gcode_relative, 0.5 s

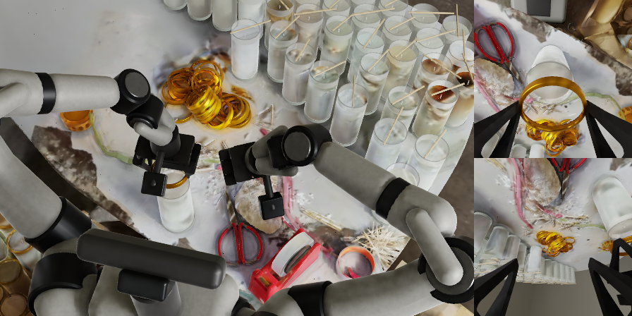R 368 -53 256, 44 23 -87, -47 88 0, 89. L 347 115 203, 1 1 -100, -4 100 1, 78. Camera -267 -163 1260, 53 12 -84, 22 -98 0

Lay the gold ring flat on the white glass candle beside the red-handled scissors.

T1 G91 G1 X0.3 Y-0.7 Z-0.9 A0.0 B0.2 C-0.2 S90.0
T2 G91 G1 X-0.7 Y-0.5 Z-0.4 A0.0 B0.0 C0.0 S37.0
